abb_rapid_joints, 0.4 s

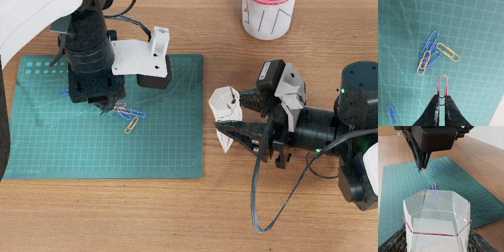R joints 13 123 40 63 -56 -15, 369 -16 70, 32 93 -19, 94 -33 -2, 48. L joints -13 123 96 -65 2 69, 391 158 61, -5 -3 -100, -98 -18 5, 7. Camera -22 7 715, 50 5 -87, 4 -100 -3
T_ROB_R: MoveAbsJ [13.2,122.8,40.2,63.3,-56.0,-14.9], vmax, fine, tool0;
T_ROB_R: g_MoveTo 47.7;
T_ROB_L: MoveAbsJ [-12.7,122.6,96.3,-65.4,2.4,68.5], vmax, fine, tool0;
T_ROB_L: g_MoveTo 6.8;

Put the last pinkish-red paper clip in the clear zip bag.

T_ROB_R: g_MoveTo 42.8;
T_ROB_L: MoveAbsJ [-16.0,120.6,103.4,-71.9,10.8,44.7], vmax, fine, tool0;
T_ROB_L: g_MoveTo 2.6;
